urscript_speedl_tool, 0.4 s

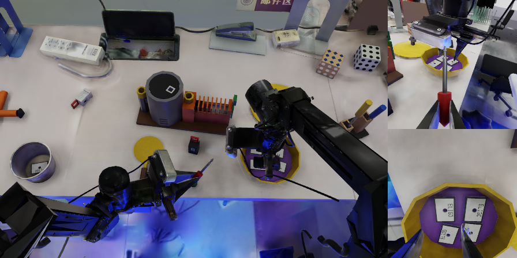R 180 762 332, 0 100 -1, 10 1 100, 42. L 7 731 265, 93 14 34, 36 -16 -92, 14. Camera 840, 1 88 47, 100 -1 0

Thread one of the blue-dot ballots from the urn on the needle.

speedl(in_tool([0.000, 0.000, 0.000, 0.00, 0.00, 0.00]), a=5) # right
rq_move(131) # right
speedl(in_tool([0.000, 0.011, 0.013, -0.07, 0.09, 0.26]), a=5) # left
rq_move(255) # left
